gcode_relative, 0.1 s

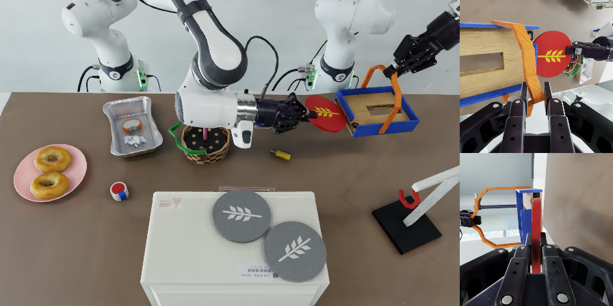R 441 201 211, -16 96 -25, 3 -25 -97, 11. L 396 383 317, 8 -59 -80, 19 -78 60, 22. Camera 1059 -40 887, -59 4 -80, 2 100 3

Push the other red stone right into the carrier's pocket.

T1 G91 G1 X0.0 Y0.0 Z0.0 A0.1 B0.0 C-0.3 S0.0
T2 G91 G1 X-0.3 Y1.2 Z0.1 A0.4 B0.1 C-0.1 S0.4
